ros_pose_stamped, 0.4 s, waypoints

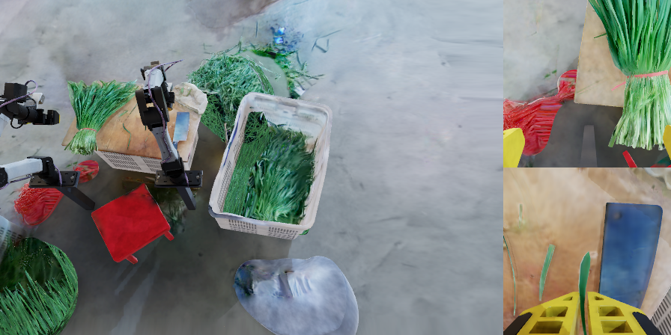R 322 -215 463, -1 1 -100, 3 -100 -1, 4. L 192 270 564, 41 -1 -91, -1 -100 0, 94. Camera -612 -613 1703, 45 0 -89, 0 -100 0
right_pose: {position: {x: 0.3220, y: -0.2145, z: 0.4632}, orientation: {x: -1.000, y: -0.015, z: 0.003, w: 0.007}}
right_gripper: {position: 0.0044}
left_pose: {position: {x: 0.1918, y: 0.2700, z: 0.5644}, orientation: {x: 0.978, y: -0.002, z: 0.209, w: 0.003}}
left_gripper: {position: 0.0939}

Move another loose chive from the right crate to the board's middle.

right_pose: {position: {x: 0.3862, y: -0.0865, z: 0.4565}, orientation: {x: -1.000, y: 0.004, z: 0.005, w: 0.001}}
right_gripper: {position: 0.0034}
left_pose: {position: {x: 0.1919, y: 0.2700, z: 0.5646}, orientation: {x: 0.978, y: -0.002, z: 0.209, w: 0.003}}
